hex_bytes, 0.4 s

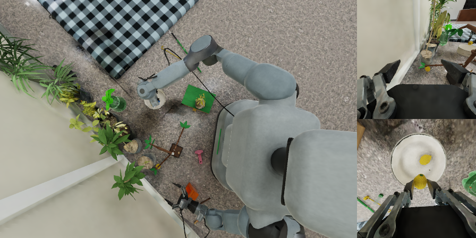R -196 1143 237, -8 99 14, -89 0 -46, 35. L -72 1020 -371, -87 28 41, 43 2 90, 101. Camera 1251, -1 100 6, 100 1 0

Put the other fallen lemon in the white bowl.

8358099F080F7FF801B7D800800800800800800000
